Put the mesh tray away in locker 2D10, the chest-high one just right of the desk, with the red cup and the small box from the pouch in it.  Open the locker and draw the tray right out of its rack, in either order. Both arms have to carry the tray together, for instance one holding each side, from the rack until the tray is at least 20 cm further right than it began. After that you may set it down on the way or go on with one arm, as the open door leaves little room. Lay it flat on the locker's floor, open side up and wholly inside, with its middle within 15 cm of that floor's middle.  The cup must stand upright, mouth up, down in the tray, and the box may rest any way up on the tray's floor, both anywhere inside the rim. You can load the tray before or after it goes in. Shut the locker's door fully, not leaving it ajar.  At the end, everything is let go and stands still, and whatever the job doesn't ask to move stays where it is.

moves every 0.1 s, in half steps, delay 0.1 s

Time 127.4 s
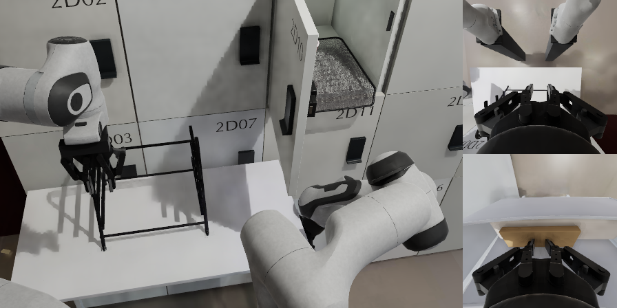C542 R549827490452587494516503401026e592685418 L426687427503599484402500482035e393601324

R494498451495492503500
R496486458496492501500
R498474467496492501500
R502462476496492499500
R524464479496492493500
R545466485497494487500
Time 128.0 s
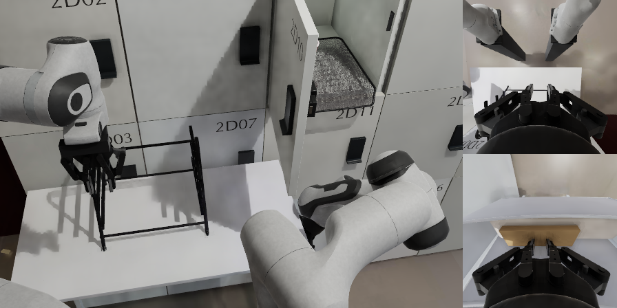C542 R549826490452588494517503401026e592684418 L426687427503599484402500482035e393601324

R563472487499494481500
R571476489500496477500
R554480489499496481500e503462497
R540490489498498485500e503476497
R527500490499498489500
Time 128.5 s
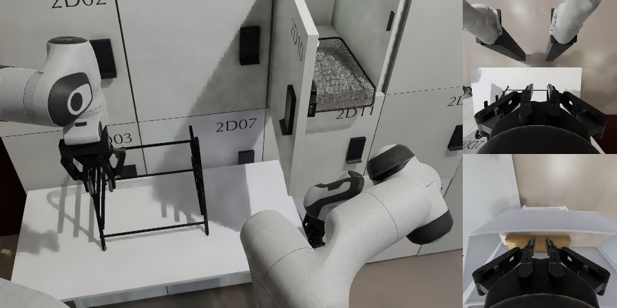C542 R559824491461592495519502402026e592680418 L426687427503599484402500482035e393601324

R519510490498498493500
R515516491
R510520494
R504516499e503518497
R502520500e503524495
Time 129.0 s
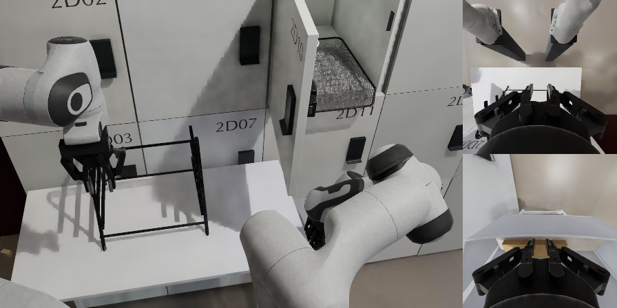C542 R561826489465593493520501402026e592680418 L426687427503599484402500482035e393601324

R500522502
R500522502
R500524502
R501518502
R501512502
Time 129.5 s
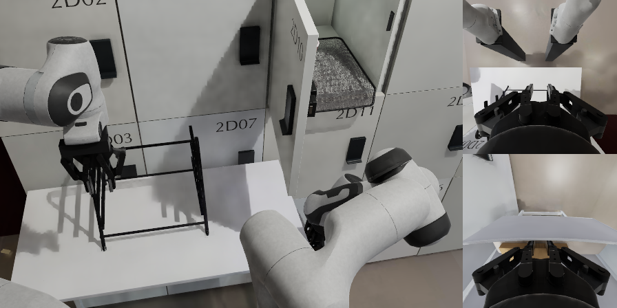C542 R561829489465594493520500402026e591683418 L426687427503599484402500482035e393601324

R501508502
R501504502
hold
hold
hold
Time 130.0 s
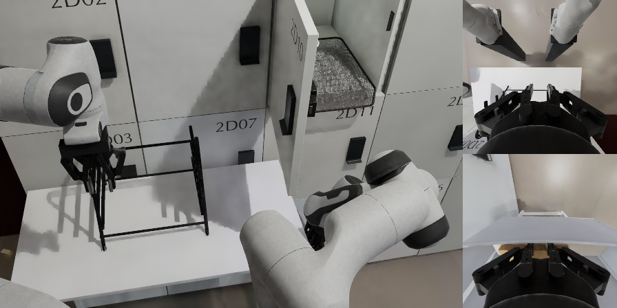C542 R561830490465594493520501402026e591684418 L426687427503599484402500482035e393601324

R491500502
R483500502
R476500504499500504500
R472500505
R470498505
R464498505
R466498506
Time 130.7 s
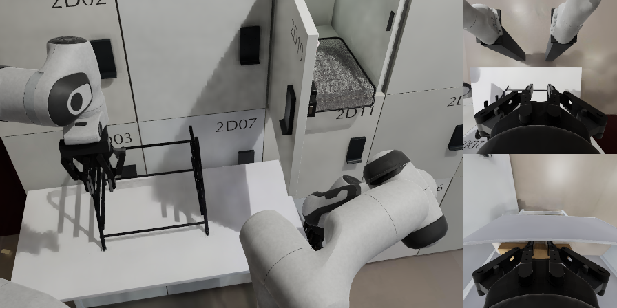C542 R560831490465593493521501402026e591685419 L426687427503599484402500482035e393601324

R466498504e500508500
R466498504e500508500
R467498502500502506500
R467494502500502508500
R468492502500502508500
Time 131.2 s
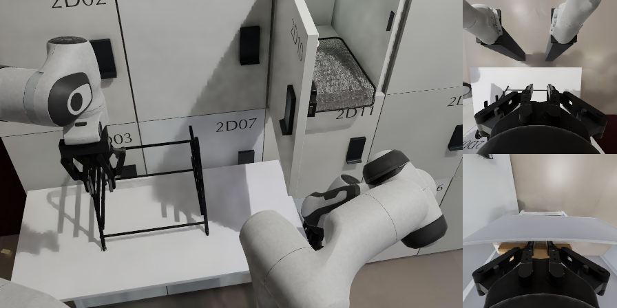C542 R559831490466594493521500402026e591685419 L426687427503599484402500482035e393601324

R468488502500502508500
R469484500500502508500
R469480500498502508500
R469478498498502508500
R470474496498502508500
R470472495498502508500
R471470493499502506500
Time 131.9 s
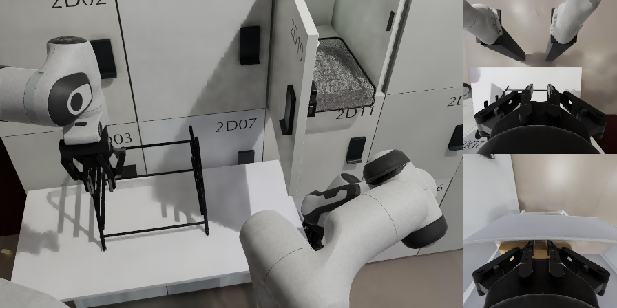C542 R559830491466594494520501402026e591685419 L426687427503599484402500482035e393601324

R471468491499500506500
R470464488499500506500
R470462486499500506500
R469458484498500510500
R470458480495500513500
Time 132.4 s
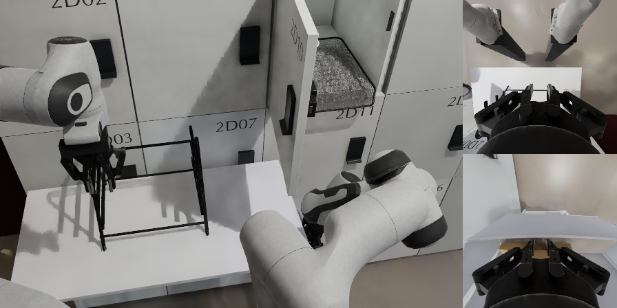C542 R559829493465594495520502402026e591684419 L426687427503599484402500482035e393601324

R469456478494500515500
R467458477496500517500
R465460477495500519500
R463464476497498522500
R459466475496498524500
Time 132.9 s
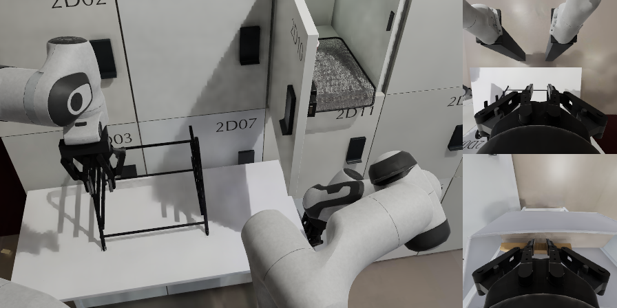C542 R558826493462592493519501402026e592684417 L426687427503599484402500482035e393601324

R459470475496498526500
R456474477496498526500
R456478477497498526500
R454482478497498526500
R450484477497498526500e508506485
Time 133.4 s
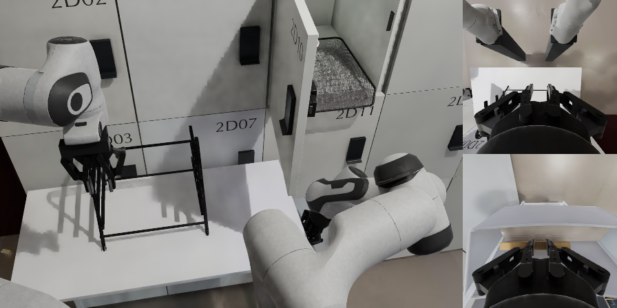C542 R556822492455589491519500402026e594684415 L426687427503599484402500482035e393601324

R448486478497498526500e507506489
R444490477497498526500
R440488476497498522500
R434486475497498520500
R434482475498498518500
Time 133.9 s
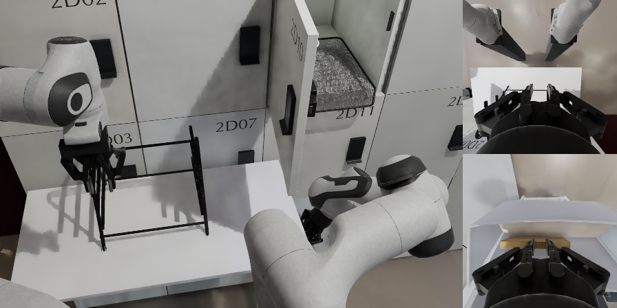C542 R554821492450586491519501402026e595684414 L426687427503599484402500482035e393601324

R432478475498498518500e502486500
R434470475498500518500e502478499
R436464475498498516500
R442454475498498514500
R453444476499498512500
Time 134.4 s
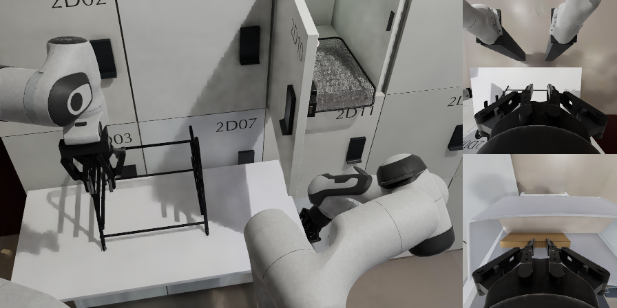C542 R551818491447584490519500402026e595683413 L426687427503599484402500482035e393601324

R472434479499498510500
R499426481499500506500
R510434478
R509444473
R500458469497498505500
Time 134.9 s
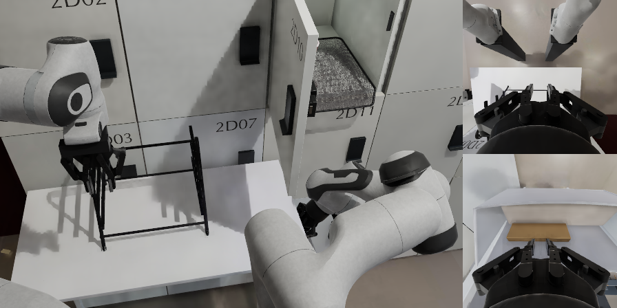C542 R549813493445583491519502402026e595680413 L426687427503599484402500482035e393601324

R491466469497498505500
R487470470497498505500
R488472472497498505500
R490472473497498505500
R492472475497498505500
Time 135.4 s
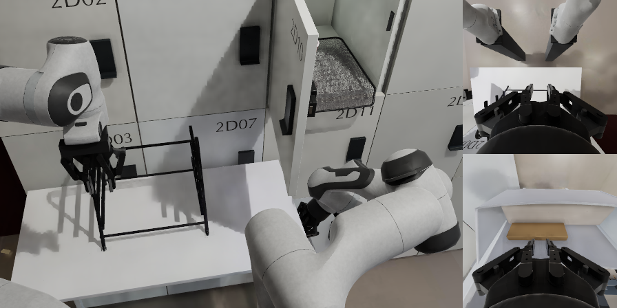C542 R549811492445583491519502402026e596679412 L426687427503599484402500482035e393601324

R492472475497498505500
R492472475497498505500
R492472475497500505500
R492470475497500505500
R496474476
R495476478
R495478480
R495480480
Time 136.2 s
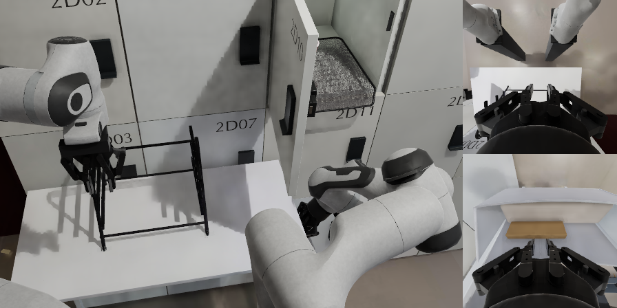C542 R549810491445583490519501402026e596678412 L426687427503599484402500482035e393601324

R494480482
R494480482
R496482483
R498484485
R497486487
R499488487
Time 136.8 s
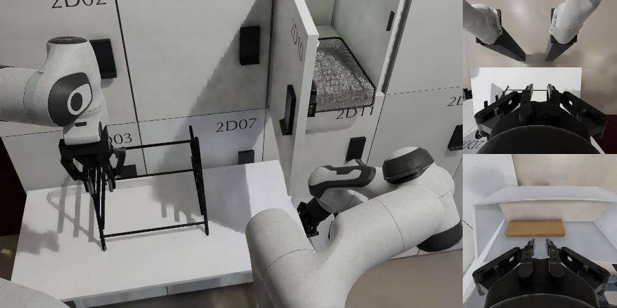C542 R548809490444582490518500402026e596677412 L426687427503599484402500482035e393601324

R499488489
R499490489
R500490492
R498492491
R500492492
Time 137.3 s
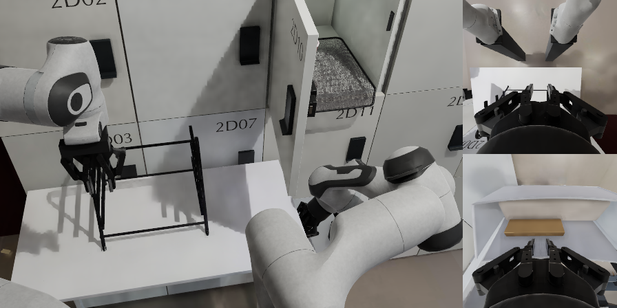C542 R548809490444582490519500402026e596676411 L426687427503599484402500482035e393601324

R500494492
R502494484512486501500
R504496476522474502500
R506498468531466500495
R508500467535464499495
R509500465540462498493
R506500467540462498500
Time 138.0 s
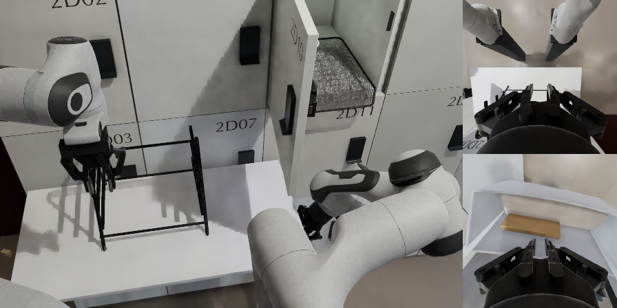C542 R549809486444583491535514407021e598676407 L426687427503599484402500482035e393601324

R506500468540462498500
R505500470540462498500
R505500472540460498500
R503502474542460498500
R503502474541462500494
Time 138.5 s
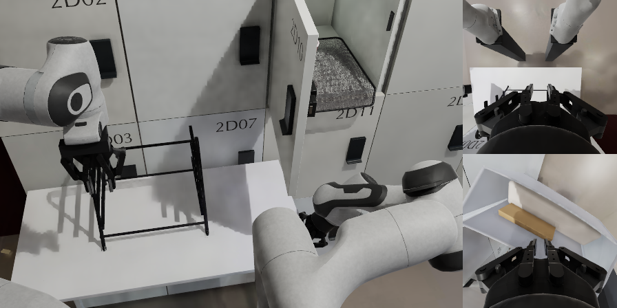C542 R551809480446584497556533424019e602676399 L426687427503599484402500482035e393601324

R503504474541462500494
R500506475541462500492
R500510477543462501500
R497512479543464503495
R495514480543464503500
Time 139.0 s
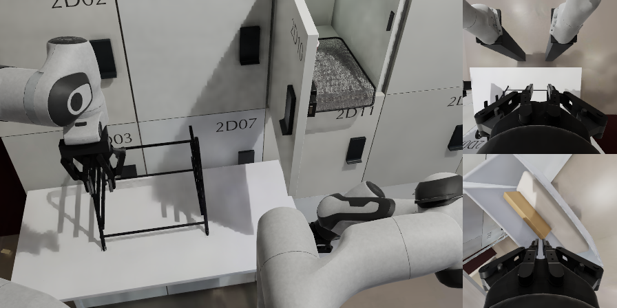C542 R553808475447584502572546448011e604676391 L426687427503599484402500482035e393601324

R494514482542464505495
R492514482542464505500
R494514484544464505500
R494514484545464503500
R494514484545464503500e503544439
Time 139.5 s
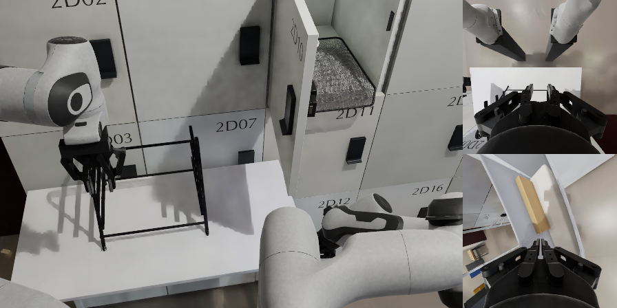C542 R554809469444583507580556479005e606679381 L426687427503599484402500482035e393601324

R491514485543466503500e500544442
R488532489538470504490
R484550492532474502495
R479570501524484502495e494570499
R475588510516494502500e491576520
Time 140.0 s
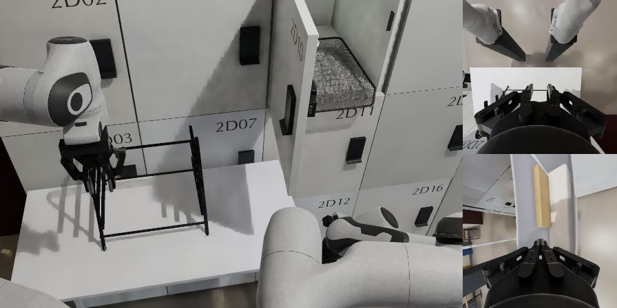C542 R554812463441580511581558512001e607684372 L426687427503599484402500482035e393601324

R478592523510498501500
R478594531506500500500
R478574546
R480558555e485546566
R489542553e488528565
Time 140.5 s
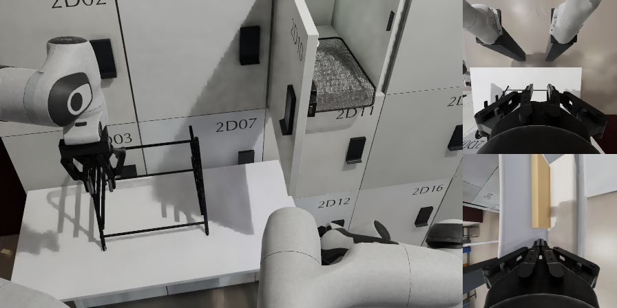C542 R550822464440579514580558516001e606692376 L426687427503599484402500482035e393601324

R498532547
R504526540503498497499
R510524535
R514520534503498497499e491504543
R513518536e491502543
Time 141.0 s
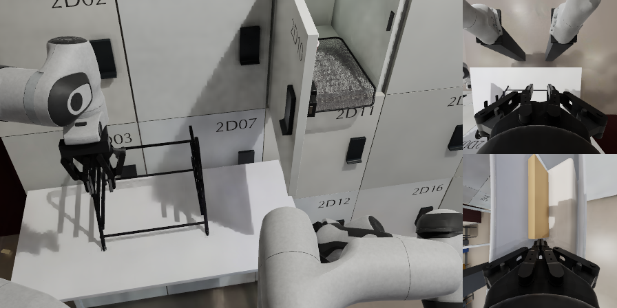C542 R550825470440579514580558517001e605693383 L426687427503599484402500482035e393601324

R515516537503496497499
R515514537503496495499
R518512535501496494499
R516512533501496494499e491494545
R514512526e491492543
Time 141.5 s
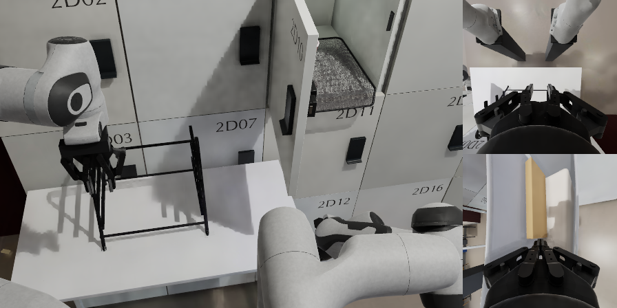C542 R552825475441579514580557518001e604693387 L426687427503599484402500482035e393601324

R513512524501496496499
R513512524500494494499
R513512522500496494499
R513510524499496496499
R510510525501496496499e489488545
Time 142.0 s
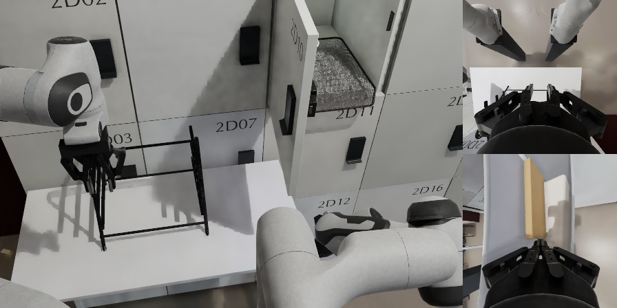C542 R553826478441580514580556519001e603693391 L426687427503599484402500482035e393601324

R511508523501494496499e489486545
R510510519499494496499
R511510513500496494499
R508510508500496494499
R507512504
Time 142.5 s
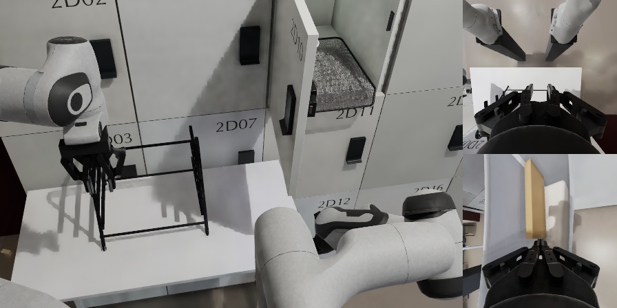C542 R553825481441579514580556521001e602692395 L426687427503599484402500482035e393601324

R508512502
R508512502
R508512502
R508512502
R508512502
R508512502
R507508504
R503504503
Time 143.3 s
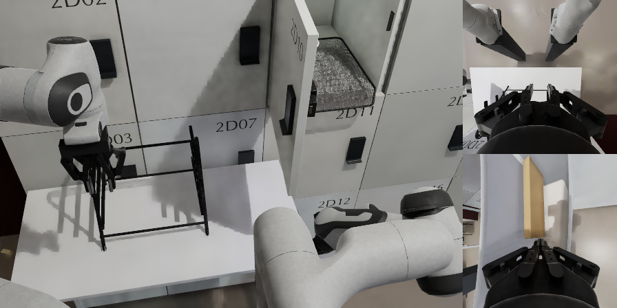C542 R554826481442580513581555522001e602691396 L426687427503599484402500482035e393601324

hold
hold
R504492484
R505482470
R505464466493498496514
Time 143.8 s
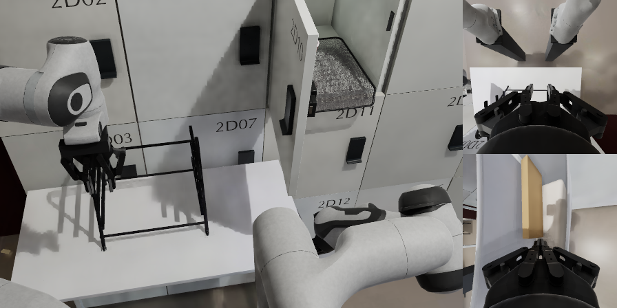C542 R555827481443581512581554522001e601690398 L426687427503599484402500482035e393601324

R501444465487492493506
R497422470479486486517
R494412474470482480506
R488414489467480477521
R485422502469482476512
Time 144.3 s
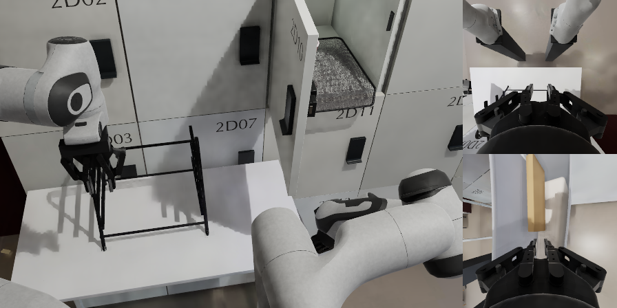C542 R556820478448585503583550524018e601680401 L426687427503599484402500482035e393601324

R480448515477488484518
R477474519484496490508
R480496515490500498507
R486508505493504502500
R492512506493506502508
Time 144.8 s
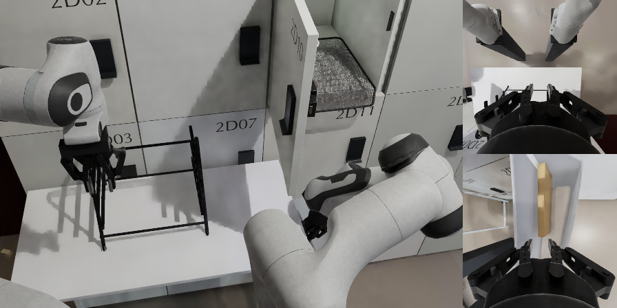C542 R553811483457590490586544527037e594668413 L426687427503599484402500482035e393601324

R494514509495506505508
R488514514495506505507e507536496
R485516517495506505500
R481518520495506505500
R480518522497506505500
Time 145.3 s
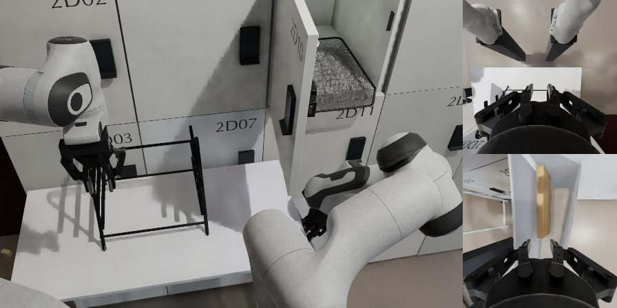C542 R554811485458590489586543527044e594668414 L426687427503599484402500482035e393601324

R481518518497506505500
R482518512497506505500
R486516507495508505500
R486514505495508505500
R489514503497506505500
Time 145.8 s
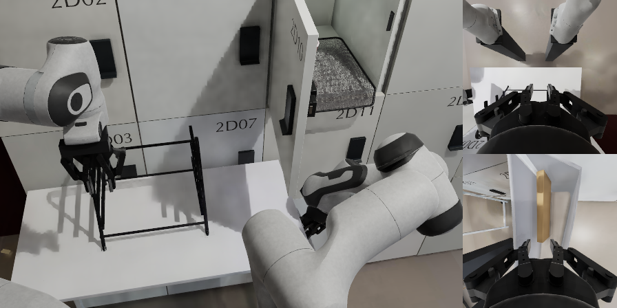C542 R553812487458590489586543527044e593670416 L426687427503599484402500482035e393601324

R489514503497506505500
R487514503497506505500
R487514503497506505500
R487514503497506505500
R487514503497506505500
R487512503497506505500
R489512503497506505500
R493510502
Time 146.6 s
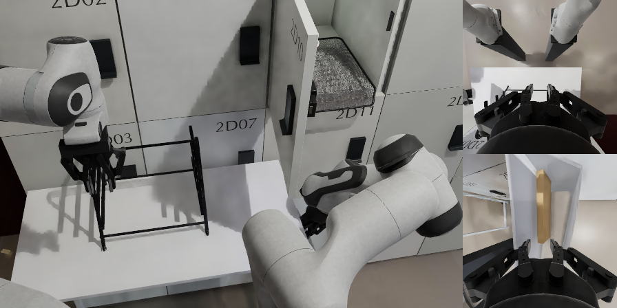C542 R552812487457590489586545525044e593671416 L426687427503599484402500482035e393601324

R498506500
hold
hold
hold
hold
R498506501
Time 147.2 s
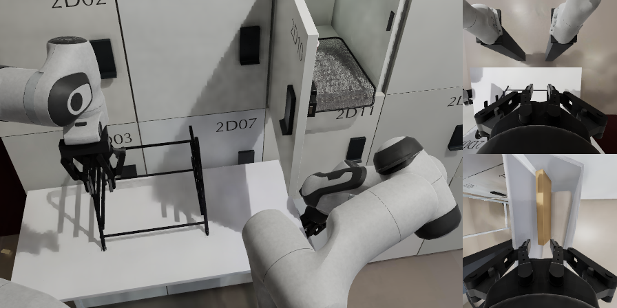C542 R551813488456589489586546524044e593672416 L426687427503599484402500482035e393601324

R495514505502504500500
R492520508502506500500
R489524512502508499500
R493518513502506499500
R495514511
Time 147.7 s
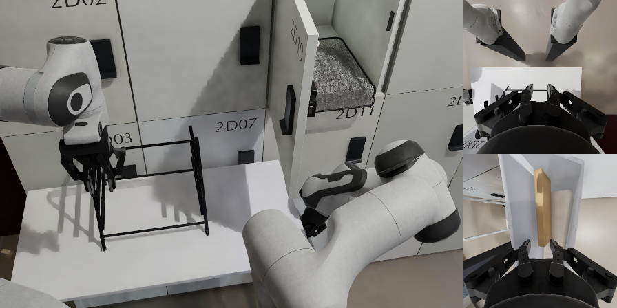C542 R550815488454588489586547520044e594675415 L426687427503599484402500482035e393601324

R500516508
R500520508
R500524508
R500530508
R500532506
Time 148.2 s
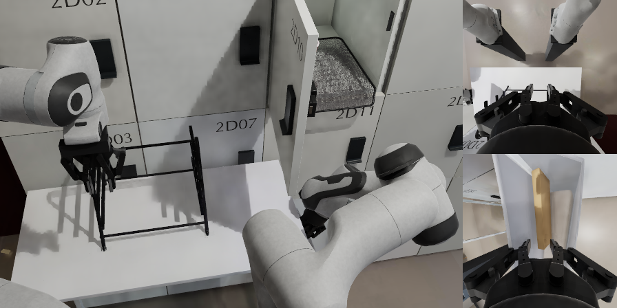C542 R549817488454588490586548519044e594677415 L426687427503599484402500482035e393601324

R502534507
R503530505503498495500
R503530505503498495500
R503530505503496495500
R503526505503496495500
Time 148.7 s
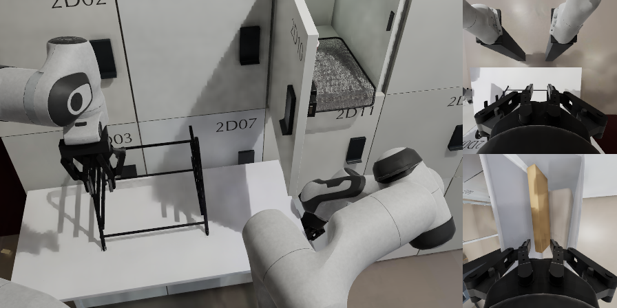C542 R549820489453588490586548518044e594680416 L426687427503599484402500482035e393601324

R503522505503496495500
R503516505503496495500
R503514505503496495460
R503512505503496495460
R503512503503496495460
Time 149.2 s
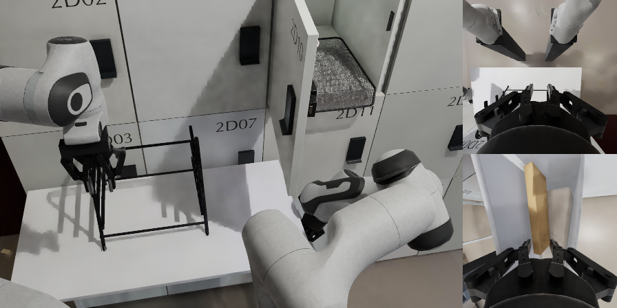C542 R549822489453588490586548518036e593682416 L426687427503599484402500482035e393601324

R503512503503496495471
R501510502503496495484
R501510504503496495487
R501510504503496495487
R503510505503496495487
